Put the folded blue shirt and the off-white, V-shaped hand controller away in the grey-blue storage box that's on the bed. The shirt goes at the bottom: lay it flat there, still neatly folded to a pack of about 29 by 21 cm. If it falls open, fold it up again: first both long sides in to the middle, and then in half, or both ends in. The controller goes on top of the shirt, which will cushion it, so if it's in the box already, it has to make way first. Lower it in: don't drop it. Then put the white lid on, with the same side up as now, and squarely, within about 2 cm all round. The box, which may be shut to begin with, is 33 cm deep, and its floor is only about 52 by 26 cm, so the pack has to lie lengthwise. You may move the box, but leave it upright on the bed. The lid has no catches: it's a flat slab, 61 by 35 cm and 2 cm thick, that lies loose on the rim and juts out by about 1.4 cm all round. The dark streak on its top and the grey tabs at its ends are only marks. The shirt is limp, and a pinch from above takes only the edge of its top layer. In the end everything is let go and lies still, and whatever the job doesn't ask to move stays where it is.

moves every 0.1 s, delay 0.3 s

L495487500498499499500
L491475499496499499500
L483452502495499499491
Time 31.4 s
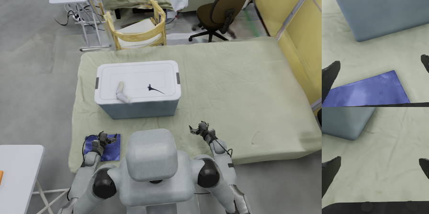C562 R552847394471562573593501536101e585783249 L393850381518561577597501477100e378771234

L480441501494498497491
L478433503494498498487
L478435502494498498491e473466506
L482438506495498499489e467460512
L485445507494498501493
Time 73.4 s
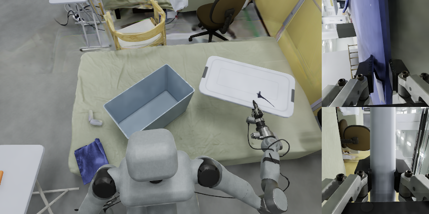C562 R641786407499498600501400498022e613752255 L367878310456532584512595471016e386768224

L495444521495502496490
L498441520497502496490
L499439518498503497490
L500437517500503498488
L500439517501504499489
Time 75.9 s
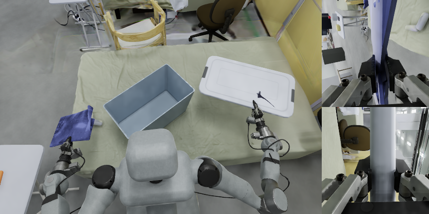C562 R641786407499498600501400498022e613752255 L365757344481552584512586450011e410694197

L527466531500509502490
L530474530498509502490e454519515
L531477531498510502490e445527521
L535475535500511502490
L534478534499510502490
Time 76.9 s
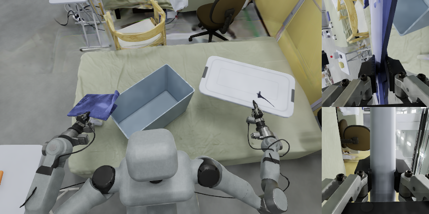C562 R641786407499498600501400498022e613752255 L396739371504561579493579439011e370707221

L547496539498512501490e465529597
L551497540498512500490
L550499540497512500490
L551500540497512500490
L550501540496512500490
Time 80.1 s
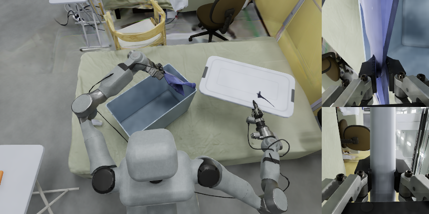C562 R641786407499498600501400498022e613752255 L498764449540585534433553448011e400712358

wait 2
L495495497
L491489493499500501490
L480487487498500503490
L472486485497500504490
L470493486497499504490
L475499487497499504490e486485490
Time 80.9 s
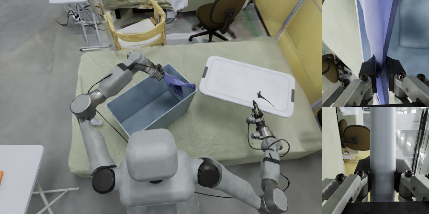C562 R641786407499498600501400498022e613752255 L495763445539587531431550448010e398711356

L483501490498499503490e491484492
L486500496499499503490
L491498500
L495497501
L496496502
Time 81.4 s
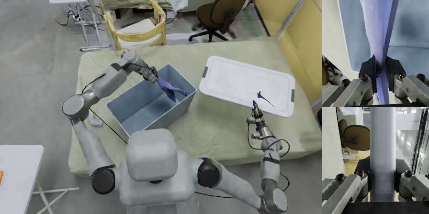C562 R641786407499498600501400498022e613752255 L486763439533590527428543445010e393706353

L496496502
L496497502
L496497502
L497497502
L498498501
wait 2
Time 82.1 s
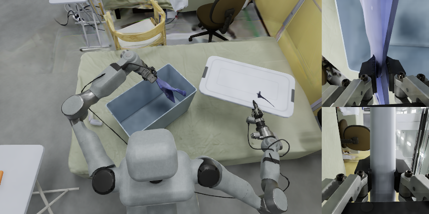C562 R641786407499498600501400498022e613752255 L485763439533591527428542445010e392705353

hold
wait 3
L500512500502500500490
L500524499504499499490
L499546495505498499490
L498560492505498499490
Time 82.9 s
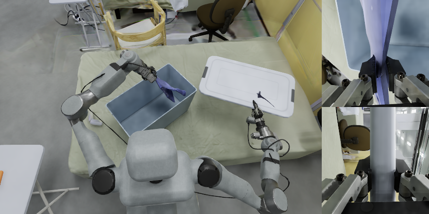C562 R641786407499498600501400498022e613752255 L484763439533590528428543445010e391706352

L499566489505499499490e484521491
L500564489505499499490e487519492
L499561490505499499490
L499560491505499498490
L499558491504499497490
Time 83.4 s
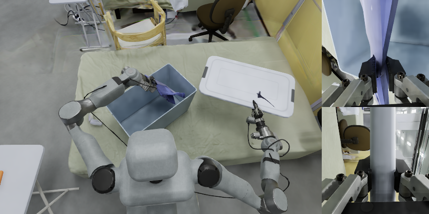C562 R641786407499498600501400498022e613752255 L483787439535584541433553448010e384716349

L500556492503499497490e499515498
L500553493502500497490e502509501
L498551494502500498490
L497543496502500498490
L498537496502500499490e506506504
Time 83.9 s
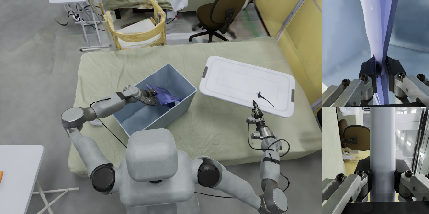C562 R641786407499498600501400498022e613752255 L484811438538579548437561451010e381726347

L499524497e507496506
L499516498501500500491
L499507500
L499504499e502496502
L500502499e502495503
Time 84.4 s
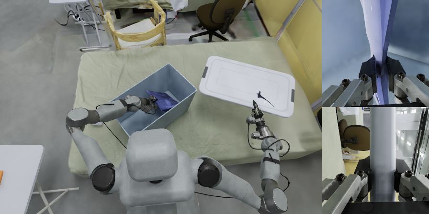C562 R641786407499498600501400498022e613752255 L483827436541575552440565453010e383729348

hold
hold
hold
hold
hold
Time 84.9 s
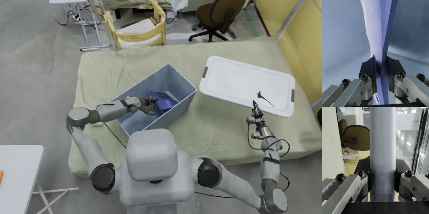C562 R641786407499498600501400498022e613752255 L483828436541575552440565453010e384729348

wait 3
L499506499500500500506
L498511498
L494519494500500499500
L491522492e502498502
L486524489499500500506e502493503
L484523488
L486523489498500503500
L487526488496500504500e507497506
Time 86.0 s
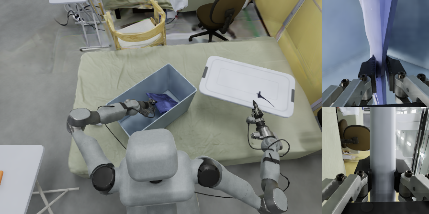C562 R641786407499498600501400498022e613752255 L481835434542574552441566454011e384730349

L491527490496500505500e513494510
L493526492496500506500
L495526495495500505500
L496527497495500505500
L497524497495500505506e520499512
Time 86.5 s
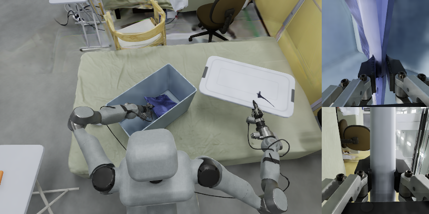C562 R641786407499498600501400498022e613752255 L476846430538578550437561452012e387729351

L498521496496500504500e520496512
L497514497498501504506
L496510497498500502500
L497506498
L497505498
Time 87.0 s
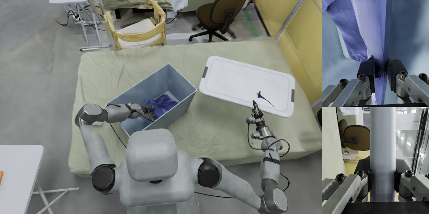C562 R641786407499498600501400498022e613752255 L475855430532583545433554449014e395729355

L497503497
L497503497
L498503497e503497502
L498503498e503497502
hold
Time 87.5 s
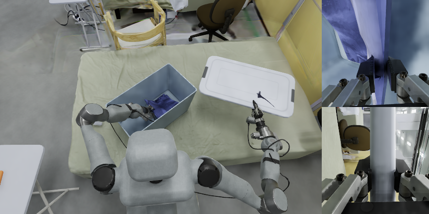C562 R641786407499498600501400498022e613752255 L475857430532584544433553448014e397729356

hold
hold
L499503499499500501514
L498505498499500502511
L497509497498500502527
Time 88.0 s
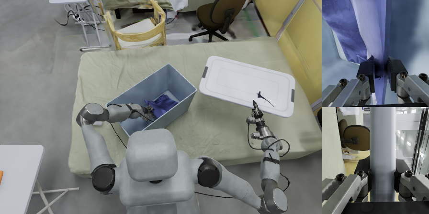C562 R641786407499498600501400498022e613752255 L475857430531584544433552448014e397729356

L497512497497500502520
L497514498497500503534e512501506
L498513499497501503524e514500506
L496512497497501503536
L492511498497500503524
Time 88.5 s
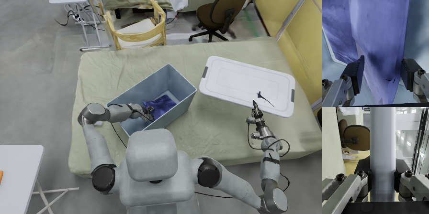C562 R641786407499498600501400498022e613752255 L473862428528587541431548446045e399730357

L490512493494500505517
L488511490493501506506
L489508492494501505500
L488506493494500505500
L492503496496500504500
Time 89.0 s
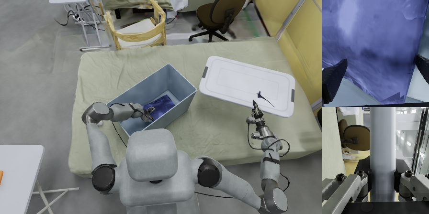C562 R641786407499498600501400498022e613752255 L469869424522592532427538443086e404731359

L496501499
hold
hold
hold
hold
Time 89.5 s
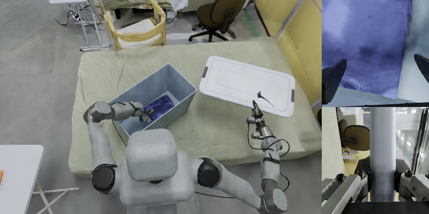C562 R641786407499498600501400498022e613752255 L465872421516595525424528441087e405729359

L500485501
L500471501
L499450502500499500500
L499437501500498499500
L491432502501492496500
L483436500500486494500
L472441498500480492496
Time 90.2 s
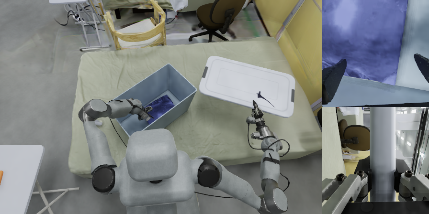C562 R641786407499498600501400498022e613752255 L463855421515596525425528440087e399719357

L468442499501477491500
L463444497500474490494
L464444497500474490500
L462446498501474490495
L461448499501474490500
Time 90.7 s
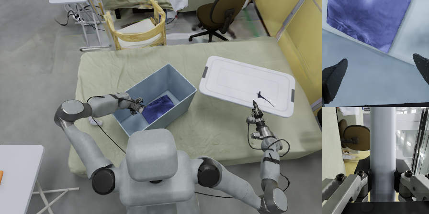C562 R641786407499498600501400498022e613752255 L446826422517593531458536417083e379703342

L458453498501474490494
L456455498501474491500
L452461498501473491500
L450465499501473492500
L445473498500473492500e487496464
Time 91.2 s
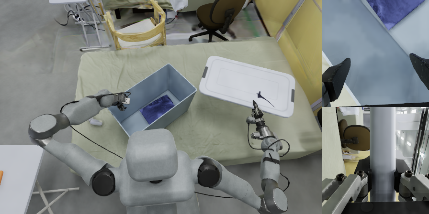C562 R641786407499498600501400498022e613752255 L426805421516591538503538408076e362698322

L443477498500473492500e490494468
L436488497500472494500
L435496497500472494500
L443508496499472493500
L446515497499472494500e502488496
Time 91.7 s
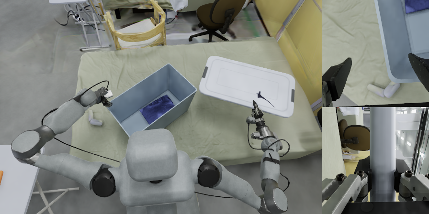C562 R641786407499498600501400498022e613752255 L398791420509589544551534421075e354698304

L451528494499472494500
L456534495499471494500
L464544493499471493500e502506513
L469548495500472493500e505502521
L470556493499472494500
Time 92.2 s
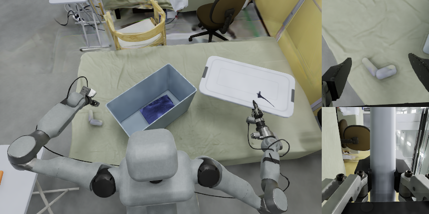C562 R641786407499498600501400498022e613752255 L368801418497590544590522462075e352699301

L472562491498471493500
L477565493499472493500
L479565495500472493500
L480565494499472493500e512529534
L479563494499473494500e514533533
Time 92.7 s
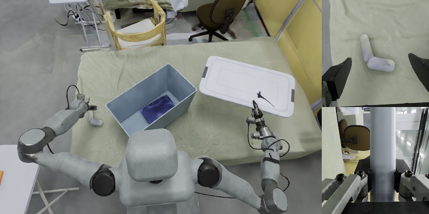C562 R641786407499498600501400498022e613752255 L354828415487591540599508513075e355706311

L481552497500478496500
L484544496500481496500
L489528499500487497500
L493517500500493499500
L496506502500497500500
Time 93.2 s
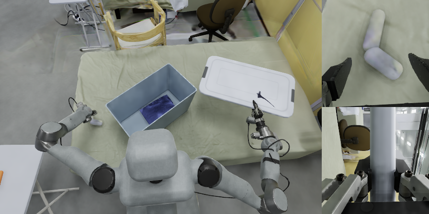C562 R641786407499498600501400498022e613752255 L346857411482593532584497555075e360719324

L500502502
L501499502
L502499502
L502500501
L502500501
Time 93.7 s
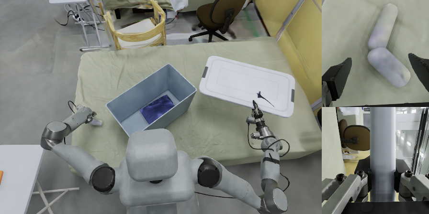C562 R641786407499498600501400498022e613752255 L344861411480593531580497560075e362724327

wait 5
L497513503500499499500
L493527507501497499500
L488537509
L486539510500498500500
L487531508
L488523507
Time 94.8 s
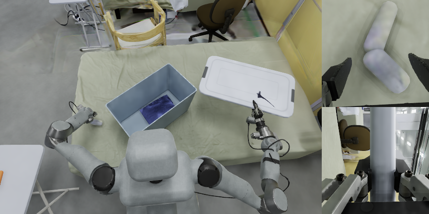C562 R641786407499498600501400498022e613752255 L344868413481593531579495561075e365729330

L490514504
L494508503
L496503502501500501460
L498500502501500500460
L499500500500500500460
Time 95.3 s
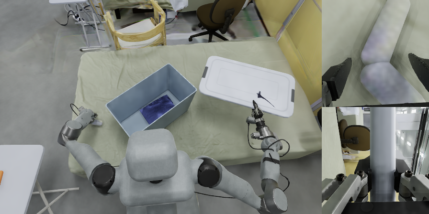C562 R641786407499498600501400498022e613752255 L340880417481593531578495562075e372741335

L500500500500500500460
L499500500500500500460
L499500500500500500460
hold
hold
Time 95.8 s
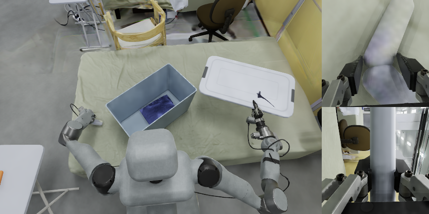C562 R641786407499498600501400498022e613752255 L340881417481593531578495562046e372742335

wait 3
L500486500
L500471500
L504450501501501500490
L510438500501503500490
L522435498501506499490
L529436496501508499490
